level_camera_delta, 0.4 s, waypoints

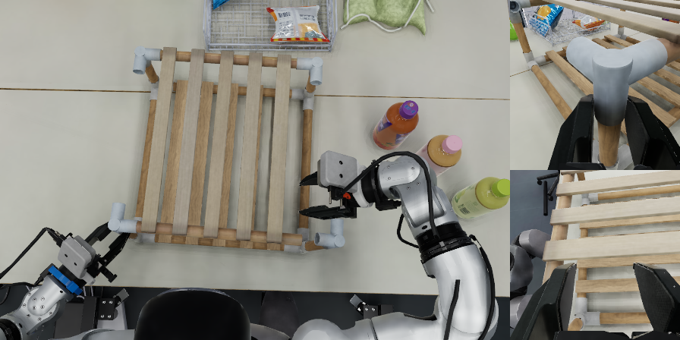R 80 749 160, -82 56 -3, 6 14 99, 45. L -229 827 126, 63 18 76, 77 3 -64, 21. Camera 947, 0 96 26, 100 0 0

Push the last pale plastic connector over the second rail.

R591529453491545541501 L497502499499499499489
